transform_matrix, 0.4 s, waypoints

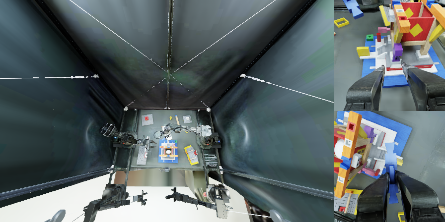R -3 12 219, -27 14 -95, 91 36 -20, 8. L -73 126 139, -9 -94 -31, -100 8 6, 26. Camera -180 15 1234, 43 -1 -90, 1 -100 1
right matrix: -0.319 0.909 -0.266 -0.003 0.920 0.365 0.143 0.012 0.227 -0.199 -0.953 0.219; gripper: 0.008
left matrix: 0.033 -0.995 -0.093 -0.073 -0.318 0.078 -0.945 0.126 0.948 0.061 -0.314 0.139; gripper: 0.026

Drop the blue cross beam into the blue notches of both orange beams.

right matrix: -0.711 0.568 -0.414 -0.073 0.580 0.807 0.111 -0.002 0.397 -0.161 -0.903 0.241; gripper: 0.000
left matrix: 0.033 -0.995 -0.093 -0.073 -0.317 0.078 -0.945 0.126 0.948 0.060 -0.312 0.139; gripper: 0.027
